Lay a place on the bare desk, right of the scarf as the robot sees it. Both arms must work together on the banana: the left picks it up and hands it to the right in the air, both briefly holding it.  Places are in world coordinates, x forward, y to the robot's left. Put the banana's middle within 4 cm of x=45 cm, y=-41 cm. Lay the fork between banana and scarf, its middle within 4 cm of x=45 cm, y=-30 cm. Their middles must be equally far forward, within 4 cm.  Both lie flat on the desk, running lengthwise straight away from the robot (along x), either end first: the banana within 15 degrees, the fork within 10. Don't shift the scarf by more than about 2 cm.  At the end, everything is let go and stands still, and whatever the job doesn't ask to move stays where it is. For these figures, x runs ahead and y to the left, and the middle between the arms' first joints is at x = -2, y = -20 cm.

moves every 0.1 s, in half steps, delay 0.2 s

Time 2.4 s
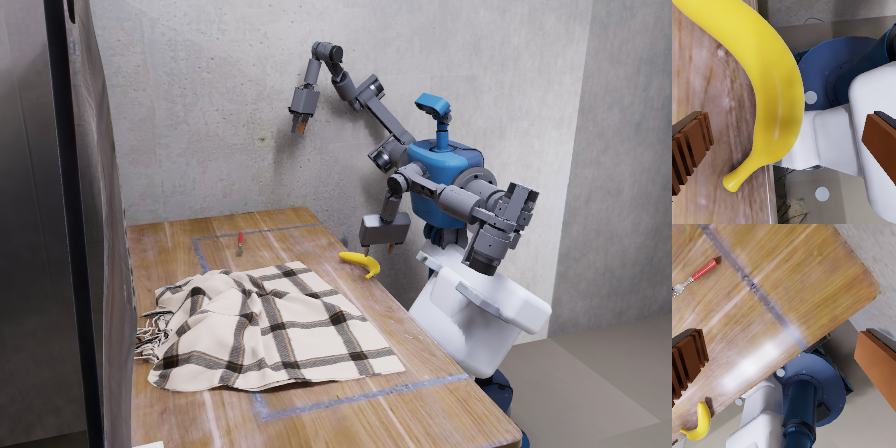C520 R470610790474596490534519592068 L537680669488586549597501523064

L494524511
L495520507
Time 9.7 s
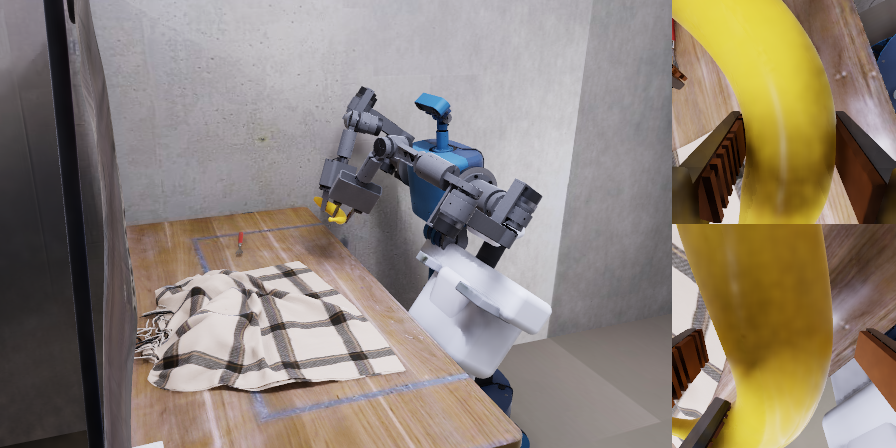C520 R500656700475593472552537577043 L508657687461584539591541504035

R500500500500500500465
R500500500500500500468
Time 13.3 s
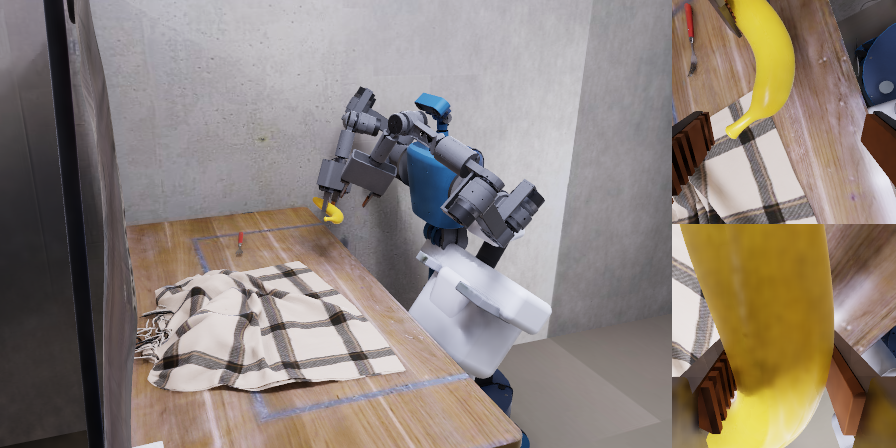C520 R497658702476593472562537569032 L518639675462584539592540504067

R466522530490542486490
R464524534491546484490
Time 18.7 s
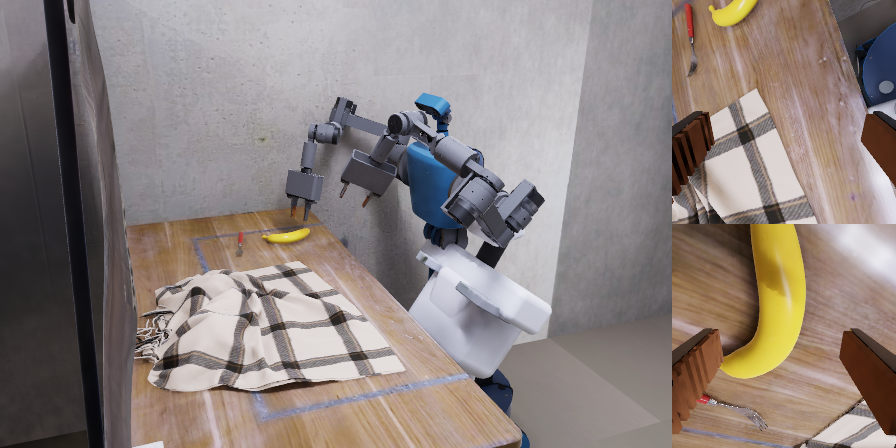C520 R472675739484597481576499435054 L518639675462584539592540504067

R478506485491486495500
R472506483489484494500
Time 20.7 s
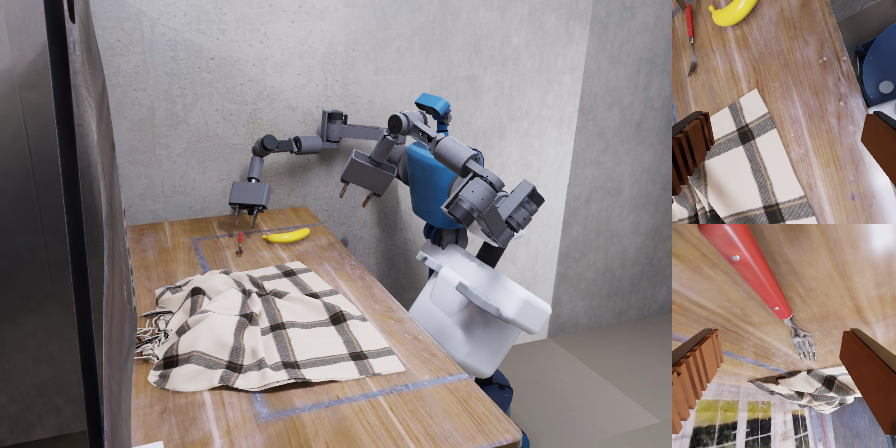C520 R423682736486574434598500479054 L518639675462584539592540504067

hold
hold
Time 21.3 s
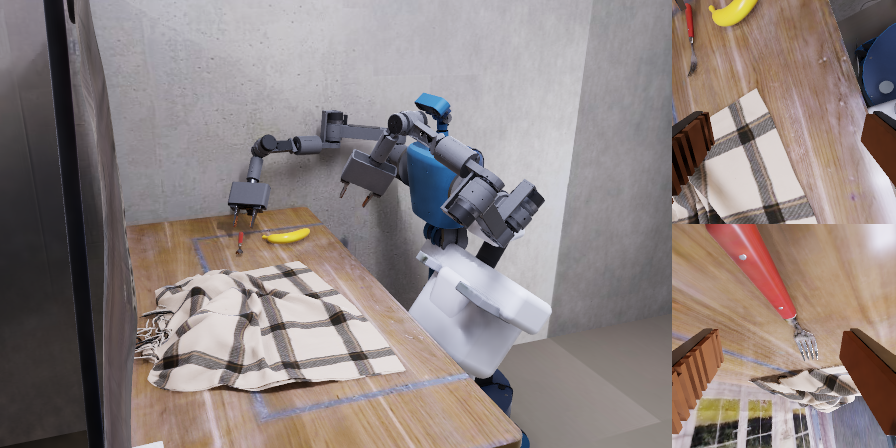C520 R423683736486574435598500479047 L518639675462584539592540504067

R494526493
R497526490504500500500
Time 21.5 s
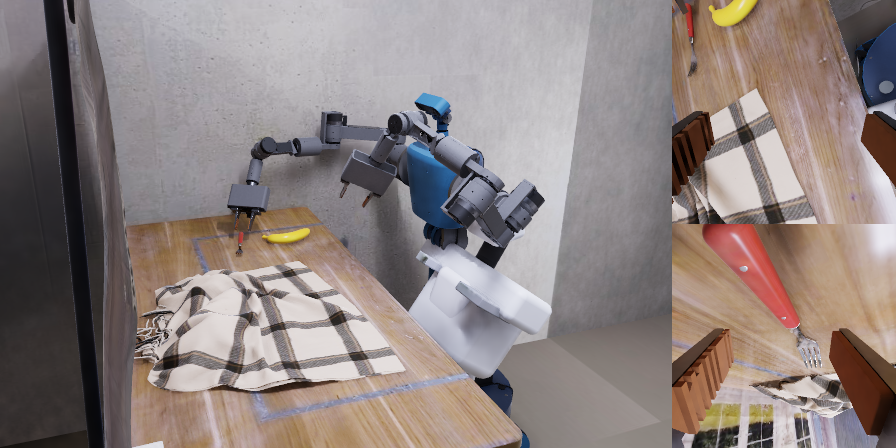C520 R422686735485575436597500477044 L518639675462584539592540504067

R495528492
R495524492504500500500
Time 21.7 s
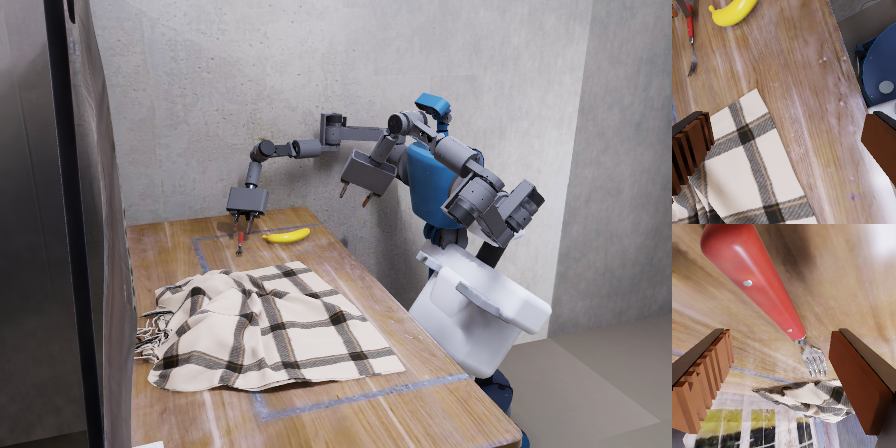C520 R422688734485576437597500477044 L518639675462584539592540504067

R498516493
R500512494
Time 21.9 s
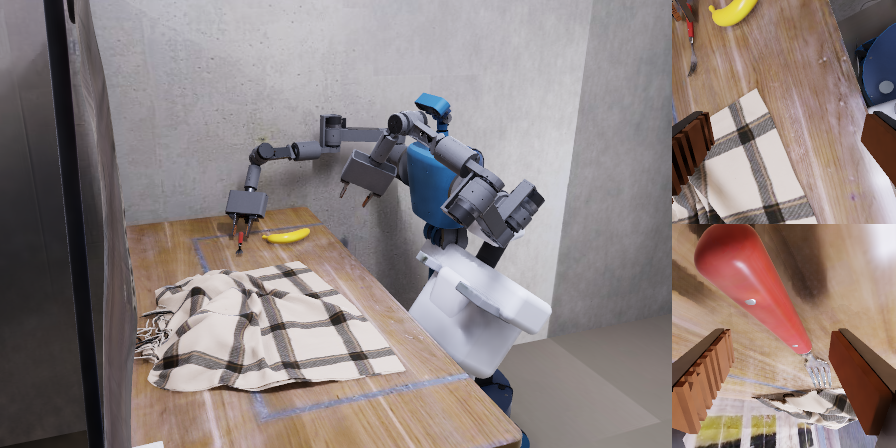C520 R421691734485577438597500477044 L518639675462584539592540504067

R499506497500498500460
R500502500500500500460
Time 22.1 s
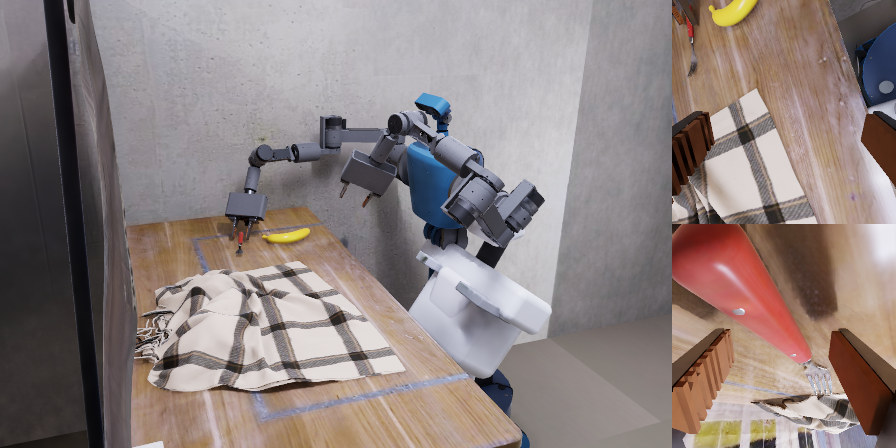C520 R421692733485578439597501477044 L518639675462584539592540504067

R503500499500500500482
R500500500499498502486
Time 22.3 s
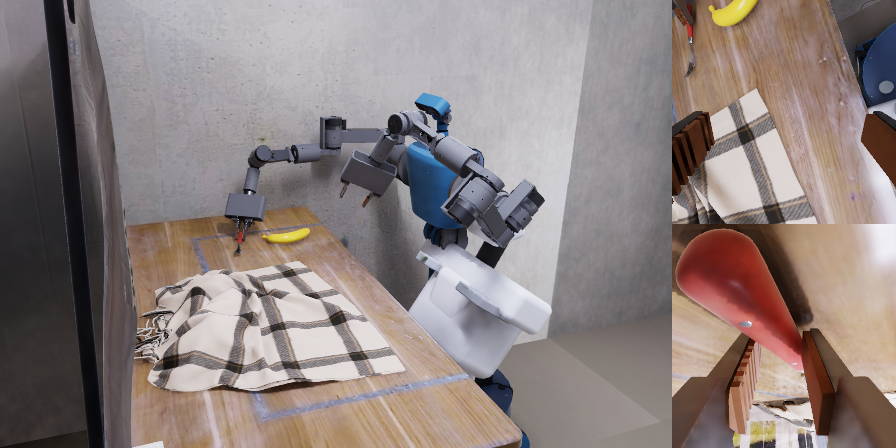C520 R422693732486578439598500478015 L518639675462584539592540504067

R500500500500500500486
R499500502500500500486
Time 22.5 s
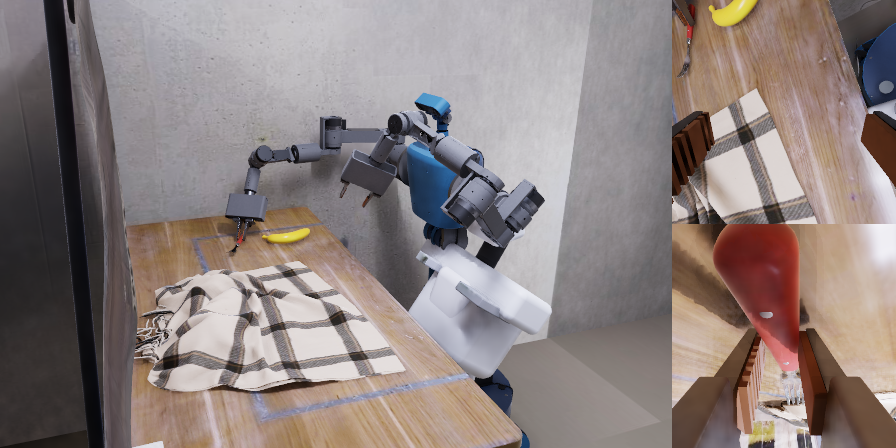C520 R421693733486578439598501478015 L518639675462584539592540504067

R499488502
R500476504
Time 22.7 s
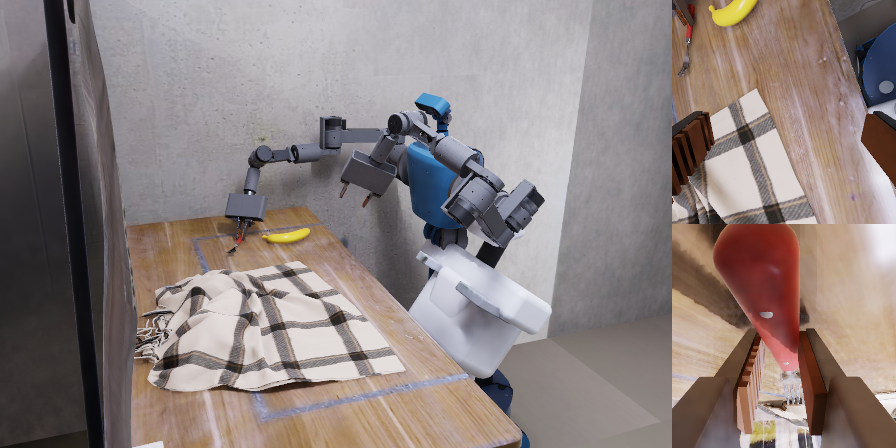C520 R421693733485578439597501478015 L518639675462584539592540504067

R500472504
R500472504
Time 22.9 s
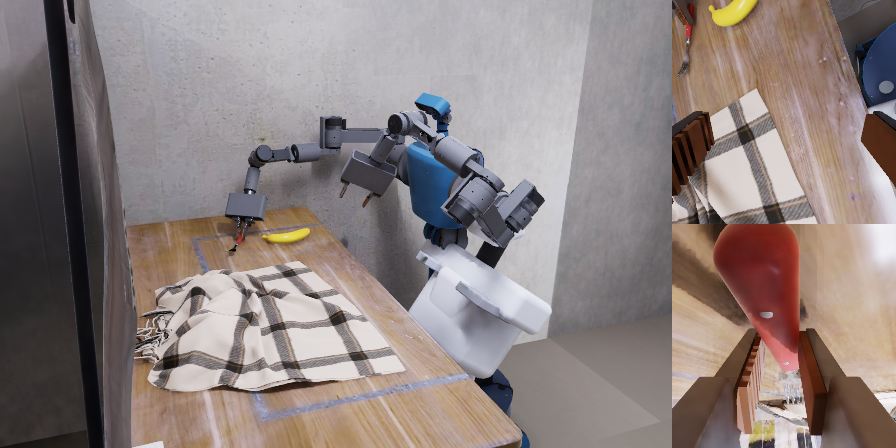C520 R421691733486577438598501478015 L518639675462584539592540504067

R502472505
R502472505
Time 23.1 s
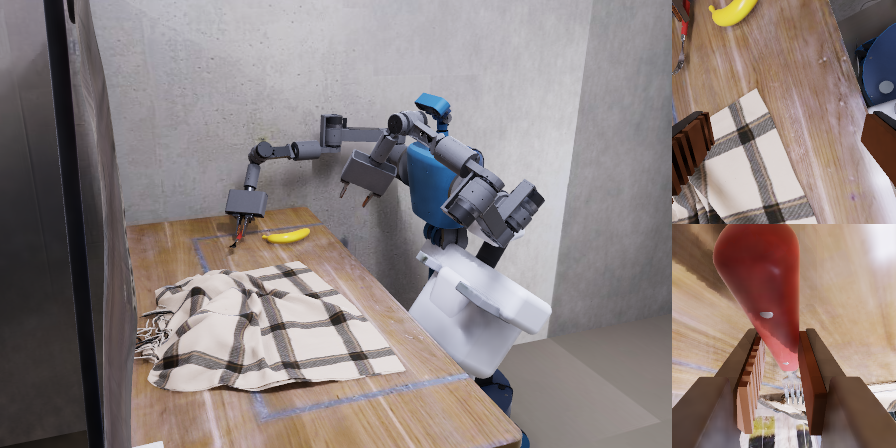C520 R421688734486577438598501478015 L518639675462584539592540504067

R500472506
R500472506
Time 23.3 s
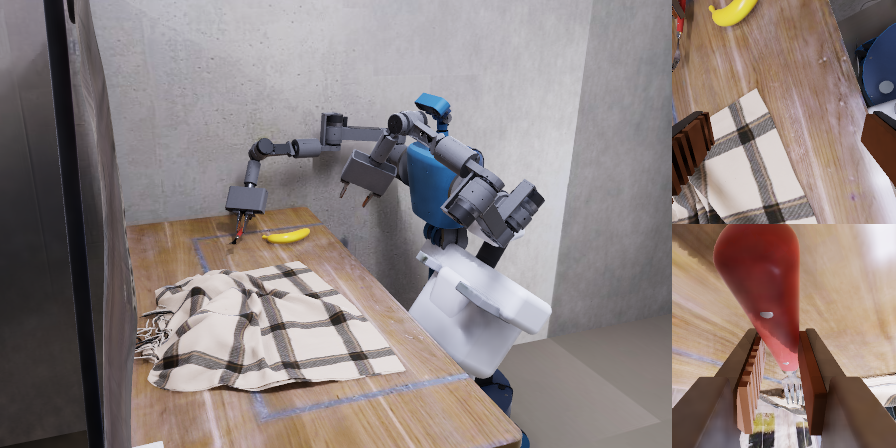C520 R422685734486577438598501478000 L518639675462584539592540504067

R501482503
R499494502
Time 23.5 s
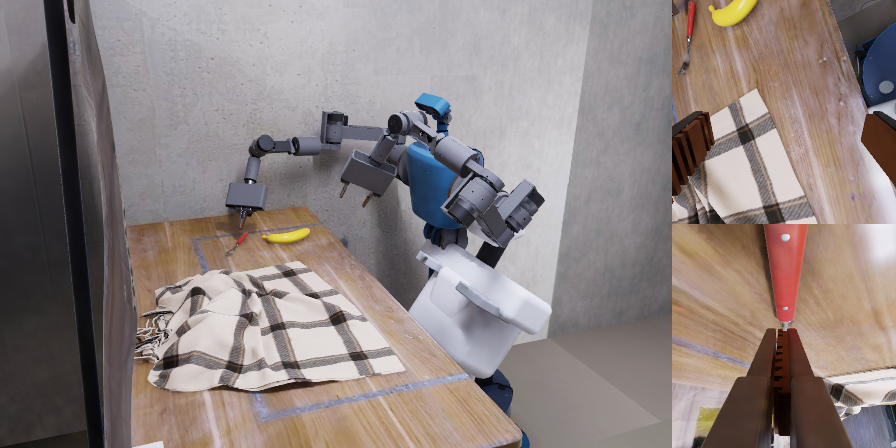C520 R422682735486578438598501478000 L518639675462584539592540504067

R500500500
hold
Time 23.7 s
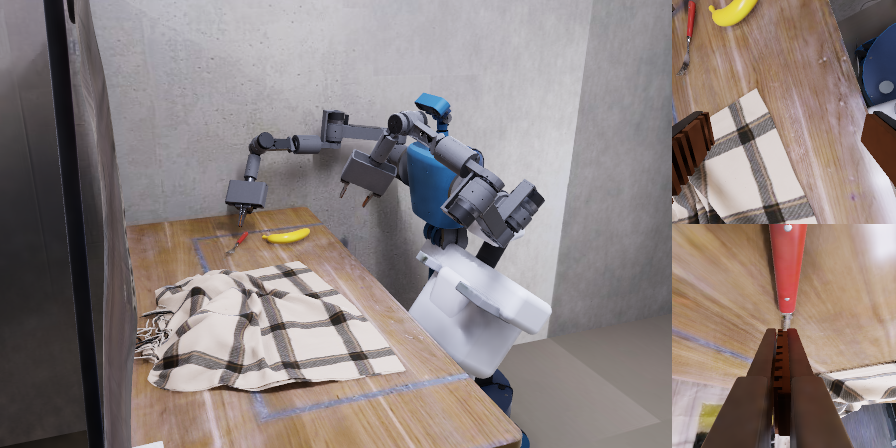C520 R422681735486577438598501478000 L518639675462584539592540504067

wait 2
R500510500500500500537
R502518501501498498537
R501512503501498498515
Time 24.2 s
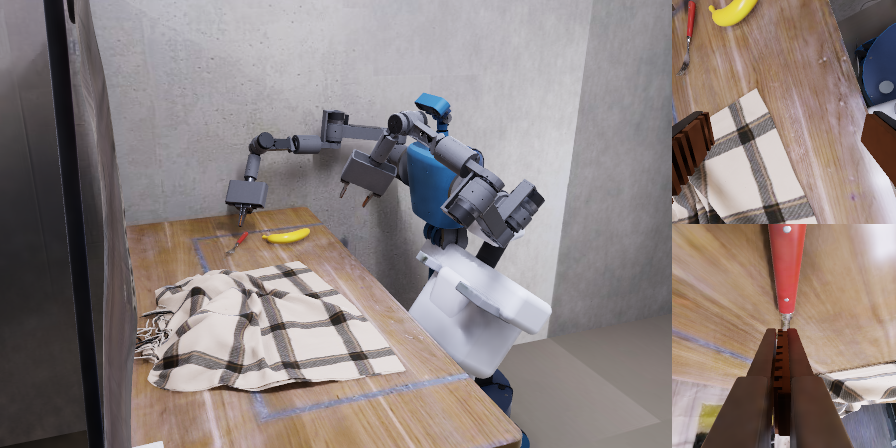C520 R422681735486577438598501478021 L518639675462584539592540504067

R503512499
R501516498
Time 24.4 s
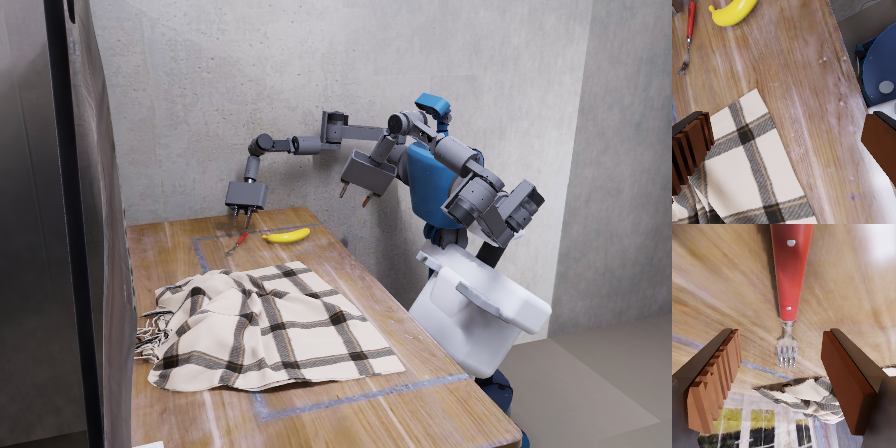C520 R422683735486578439598500479036 L518639675462584539592540504067

R500516500
R502514501
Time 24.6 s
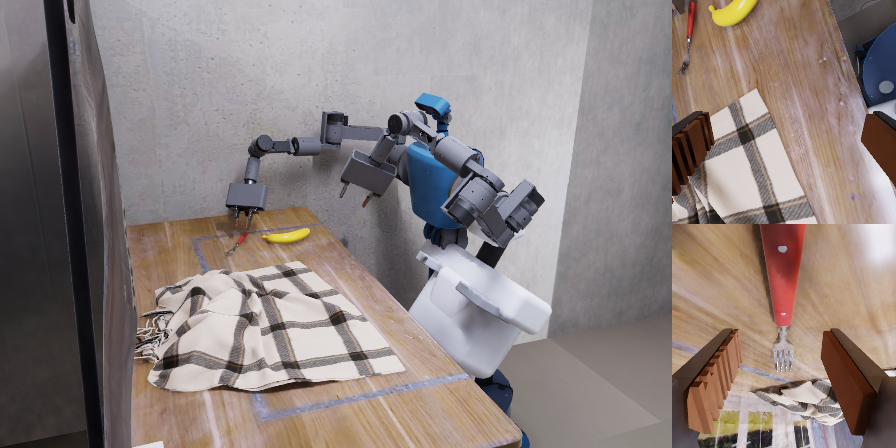C520 R422685735487578439598500479036 L518639675462584539592540504067

R502512501
R499510502
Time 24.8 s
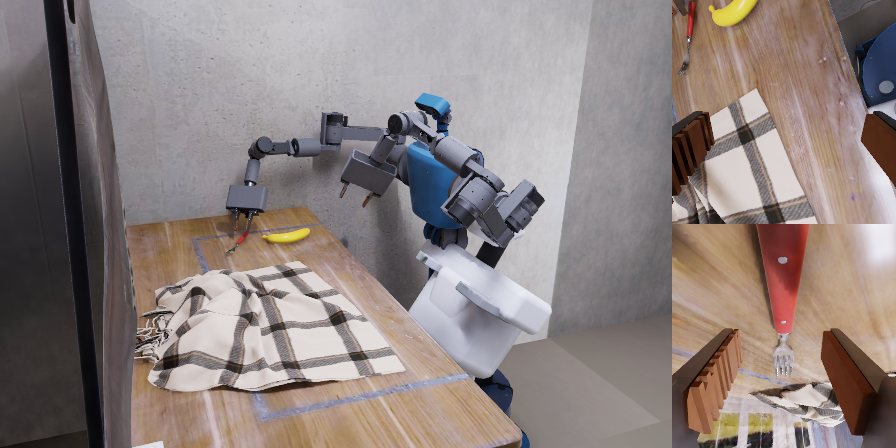C520 R422686735487578438598500479036 L518639675462584539592540504067

R499510502
R500510500
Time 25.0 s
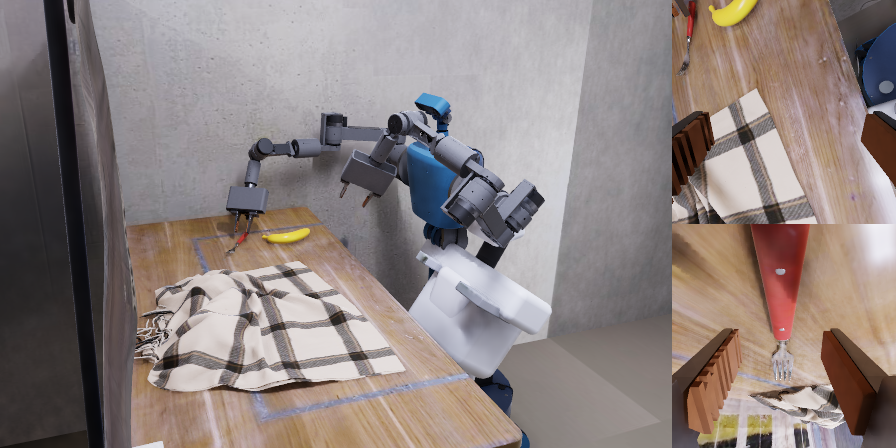C520 R422687735487578439598500479036 L518639675462584539592540504067

R500510500
R502508501
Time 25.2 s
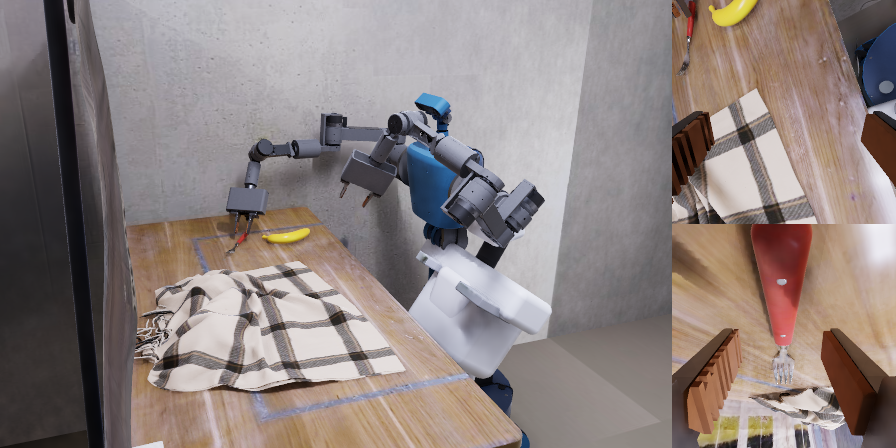C520 R422688735487578438598500479036 L518639675462584539592540504067

R502506501
R500506500
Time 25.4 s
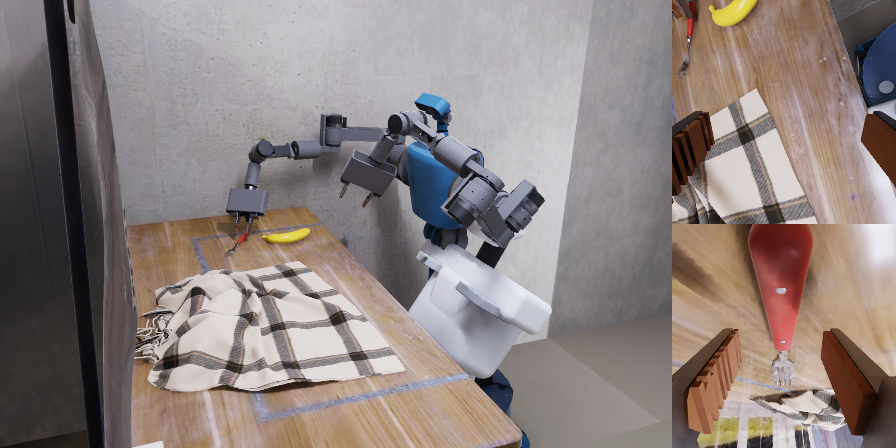C520 R423689735487578438598500479036 L518639675462584539592540504067

R500506500
R500506500
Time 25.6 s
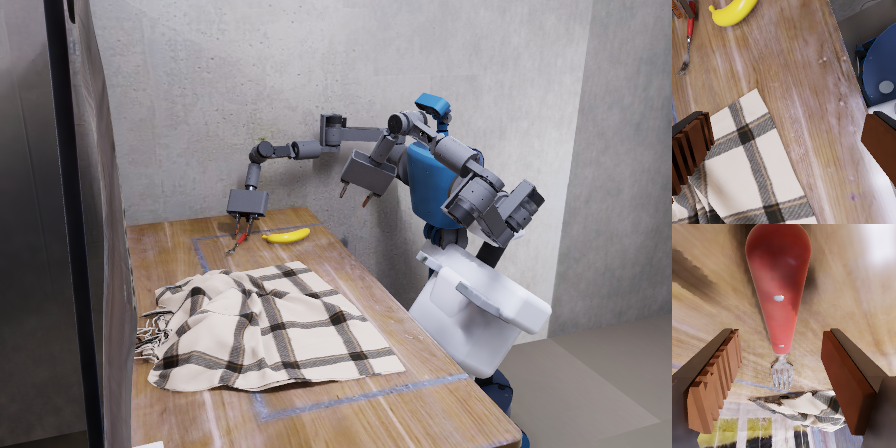C520 R423690735487578438598500479036 L518639675462584539592540504067

R500506500
R500504500
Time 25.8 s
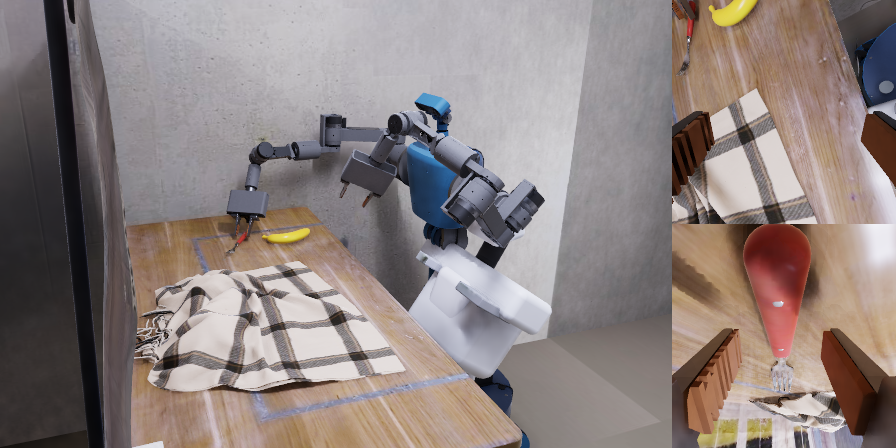C520 R423690735487578438598500479036 L518639675462584539592540504067

R500504500
R500506500
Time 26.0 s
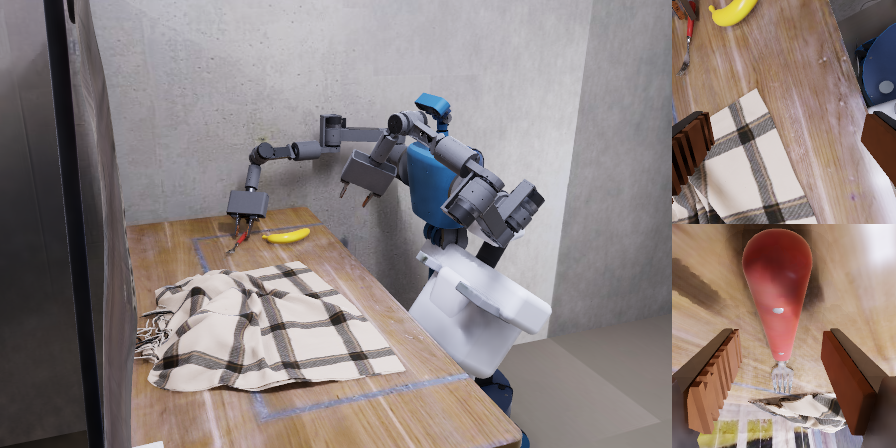C520 R423691735487578438598500479036 L518639675462584539592540504067

hold
R500502500
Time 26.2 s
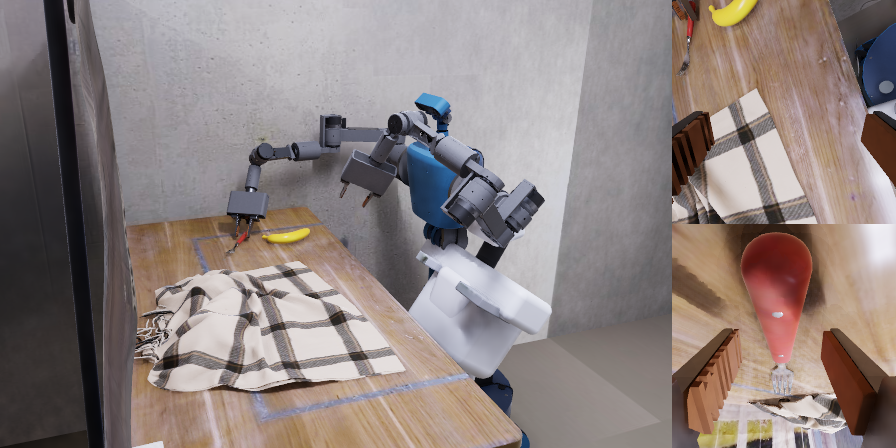C520 R423691735487578438598500479036 L518639675462584539592540504067

R499504502
R500504500
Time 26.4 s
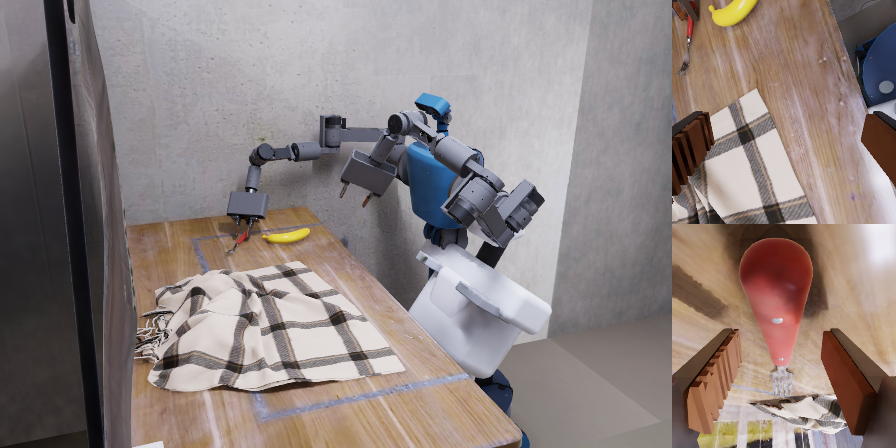C520 R423692735487578438598500479036 L518639675462584539592540504067

R500504500
R500506500
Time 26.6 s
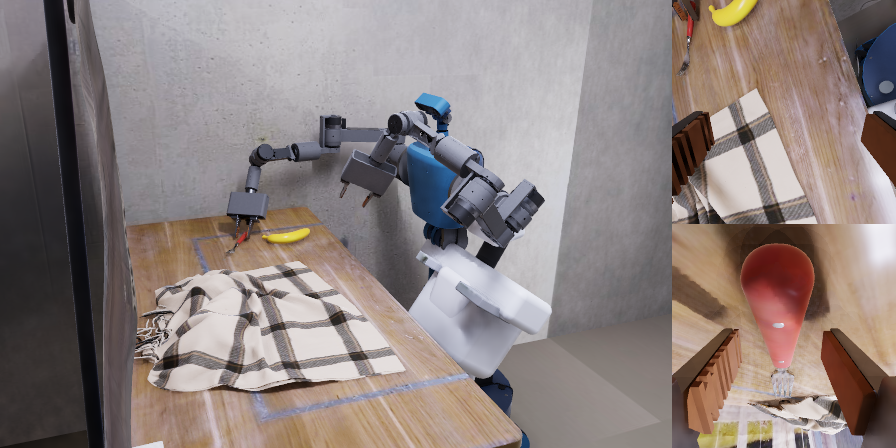C520 R422692735487578439598500479036 L518639675462584539592540504067

hold
hold
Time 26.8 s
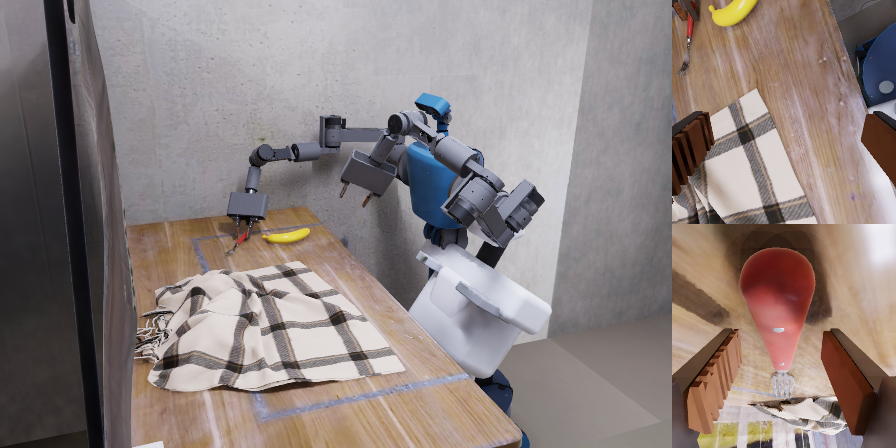C520 R423693735487578438598500479036 L518639675462584539592540504067

hold
hold
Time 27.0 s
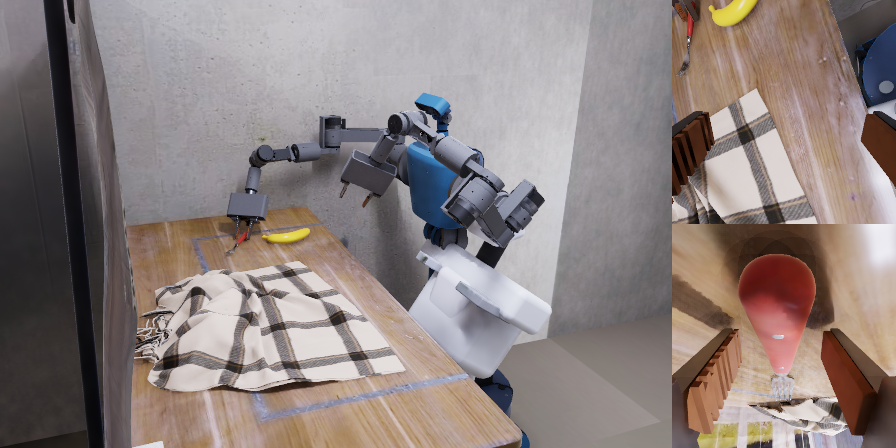C520 R422693735487578438598500479036 L518639675462584539592540504067

hold
R500504500
R500504500497500501500
R500500500497500501463
R499502502500500500463
R500502500500500500486
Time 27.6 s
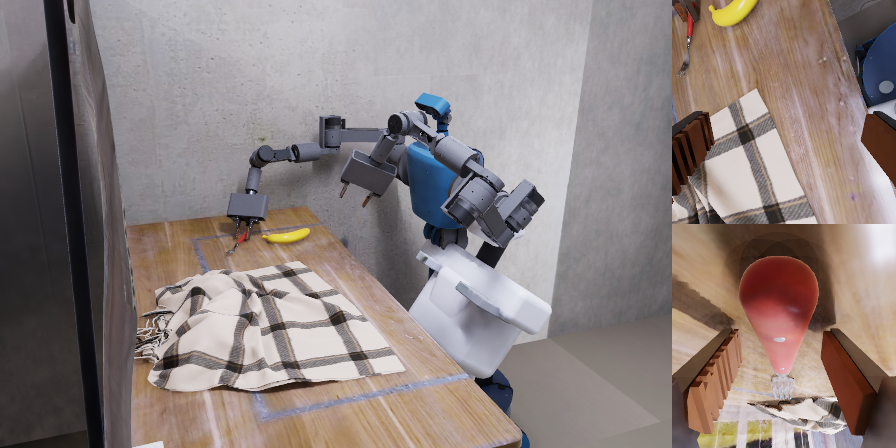C520 R422693735486577437598500479015 L518639675462584539592540504068

R501500498500500500486
R500500500500500500486
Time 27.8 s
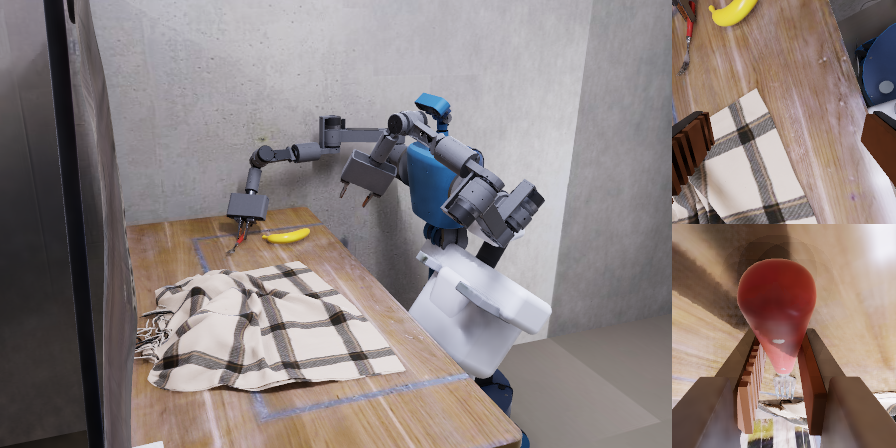C520 R422693735486577437598500479015 L518639675462584539592540504068

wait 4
R501488503
R502478505
R500474504
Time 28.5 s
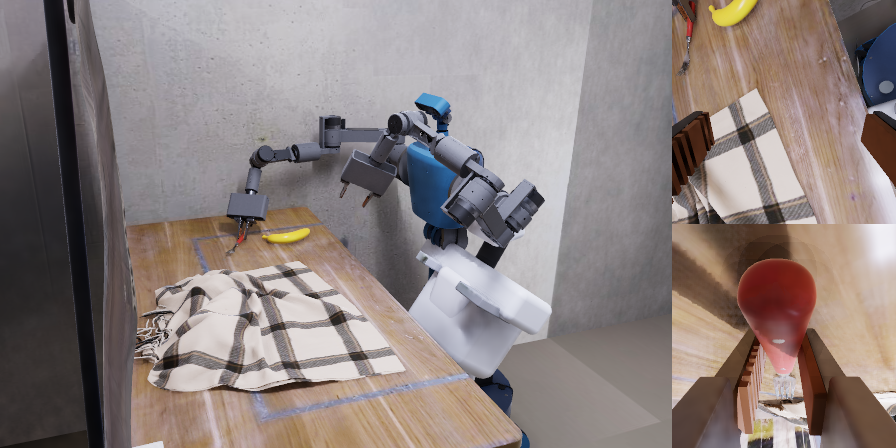C520 R422693735486577438598500479015 L518639675462584539592540504068

R500472504
R500472504
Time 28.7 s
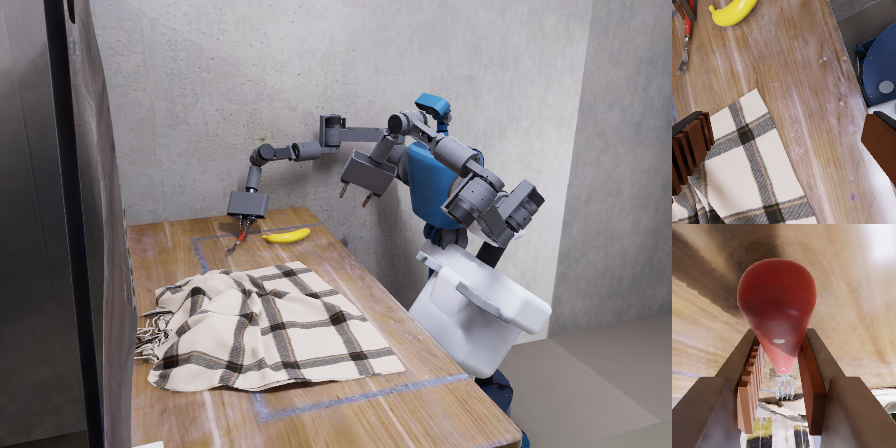C520 R423690736486577438598500479015 L518639675462584539592540504068

R500472504
R500472504
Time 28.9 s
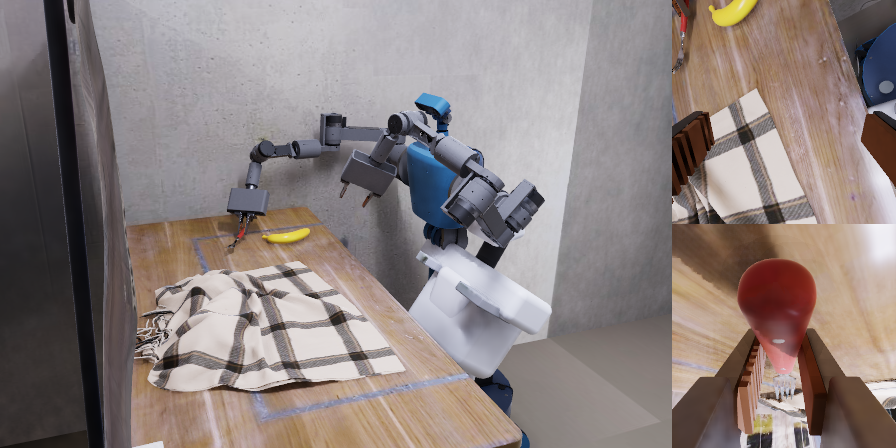C520 R423687737486577438598500479015 L518639675462584539592540504068

R500470504
R501480503
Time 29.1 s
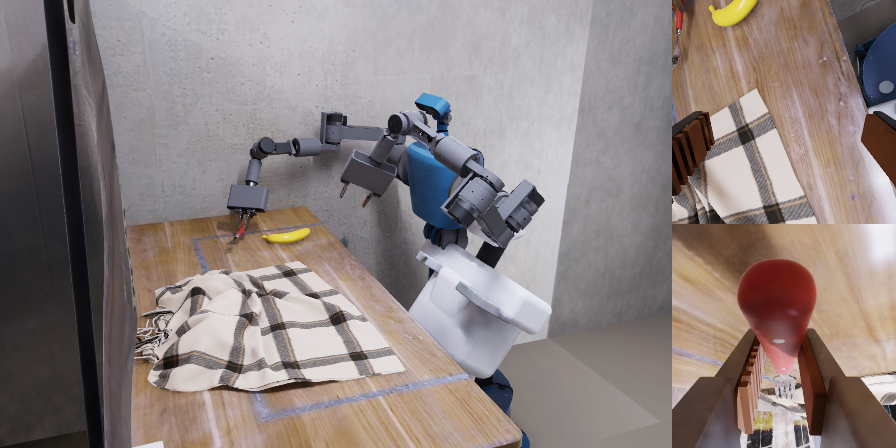C520 R423684737486577438598500479015 L518639675462584539592540504068

R500494500
hold
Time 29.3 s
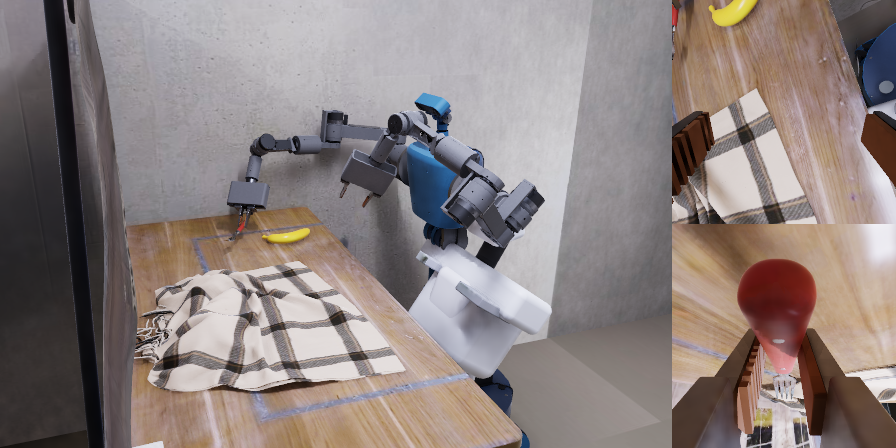C520 R423682738486577438598501479015 L518639675462584539592540504068

hold
hold
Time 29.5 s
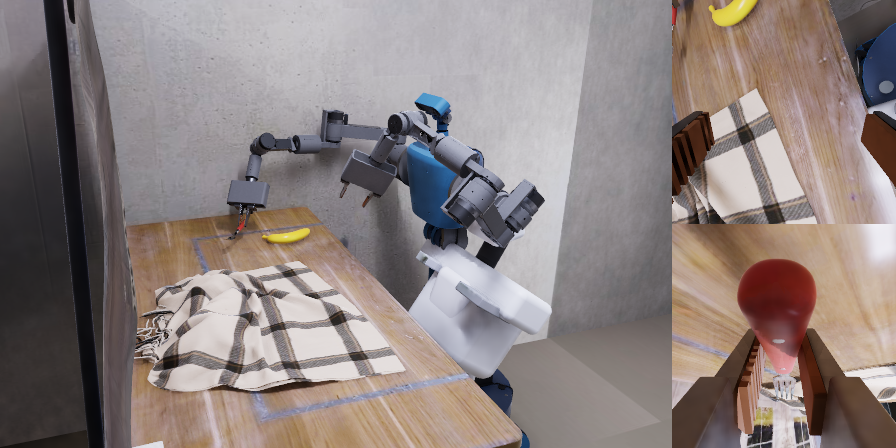C520 R423682738486577438598501479015 L518639675462584539592540504068

R506496489500504500490
R510494480500510500490
R510492478500510500490
R510492478500508500490
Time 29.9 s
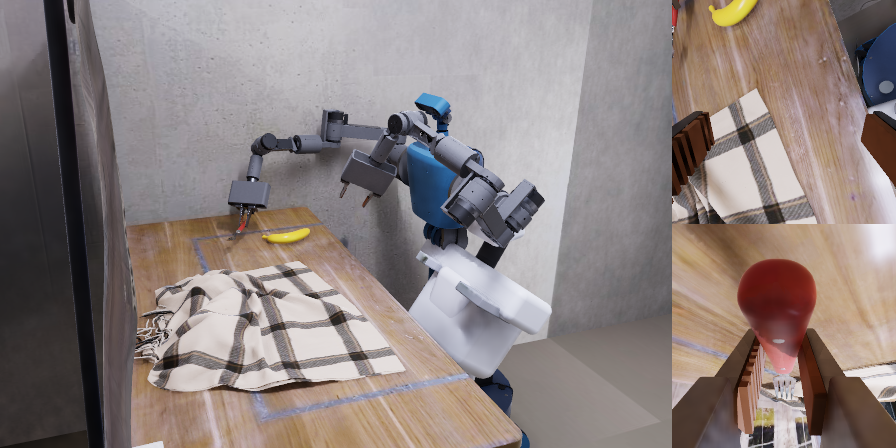C520 R424681735485577438597500475015 L518639675462584539592540504068

R511490476500510500490
R511490476500510500490
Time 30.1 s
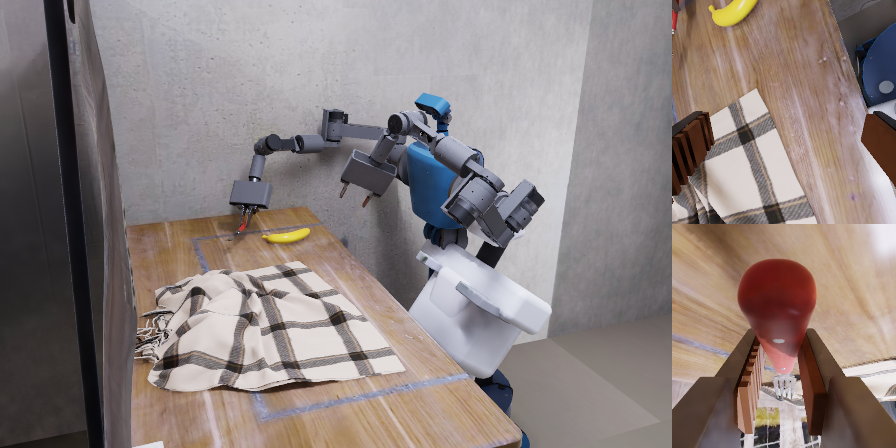C520 R426681733483577439596499472015 L518639675462584539592540504068

R510492478501508503490
R511494481502508501490
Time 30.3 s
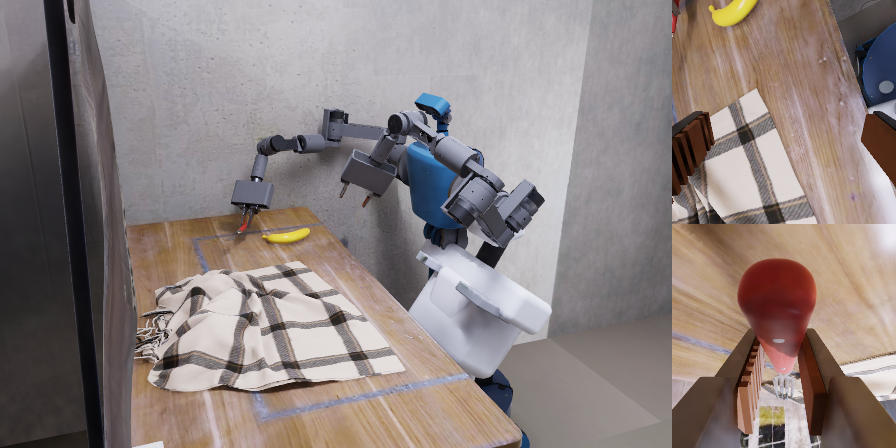C520 R427680730480577440595499468015 L518639675462584539592540504068

R515494482500510500490
R518494481499510502490
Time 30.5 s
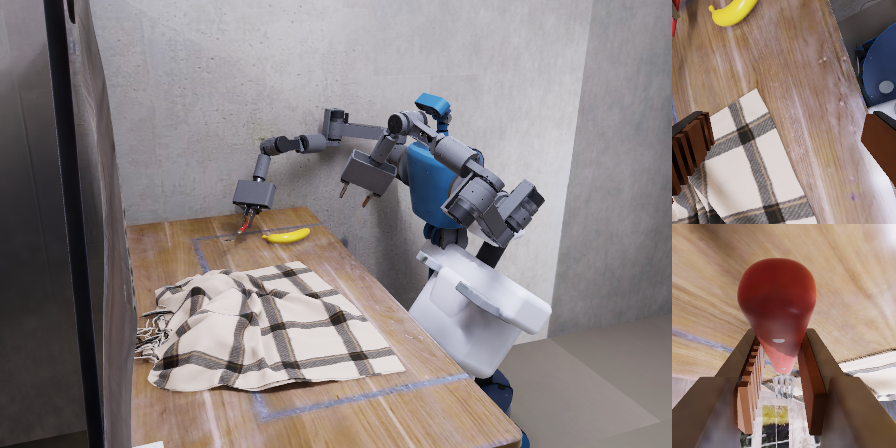C520 R428679728478578441594500465015 L518639675462584539592540504068

R518494481499508502490
R516492480500508500490
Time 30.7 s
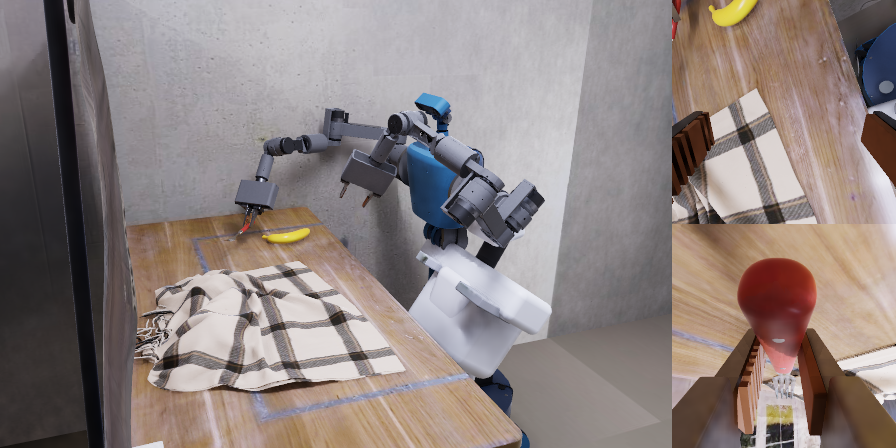C520 R430678726475577442592500461015 L518639675462584539592540504068

R516492480500510500490
R515494482500510500490
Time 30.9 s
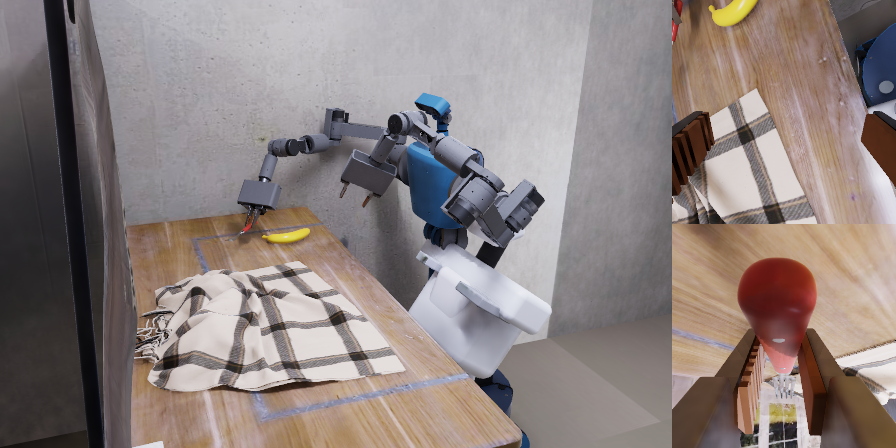C520 R431678724473577443590500457015 L518639675462584539592540504068

R519496484502508501490
R521496484502508501490
